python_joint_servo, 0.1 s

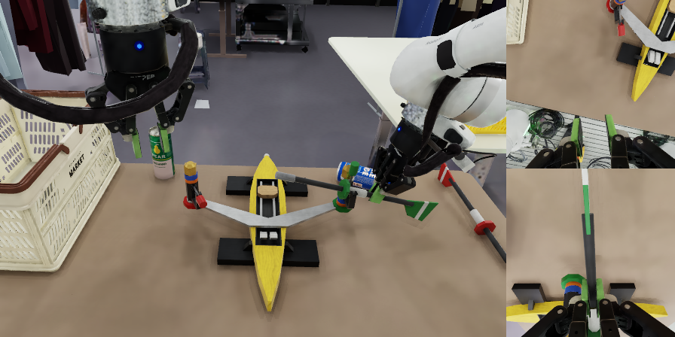R joints 4 6 5 -121 25 126 79, 544 -258 97, -4 34 -94, -100 -10 1, 11. L joints -31 -19 -4 -116 -1 98 -57, 372 142 308, 0 0 -100, 40 -92 0, 31. Camera -93 -8 585, 83 1 -56, 2 -100 2
right.servo_j([0.062, 0.107, 0.079, -2.116, 0.432, 2.203, 1.373])
right.gripper.move(0.011)
left.servo_j([-0.535, -0.336, -0.074, -2.028, -0.014, 1.714, -0.994])
left.gripper.move(0.031)

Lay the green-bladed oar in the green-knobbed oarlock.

right.servo_j([0.060, 0.127, 0.079, -2.121, 0.442, 2.227, 1.356])
right.gripper.move(0.000)
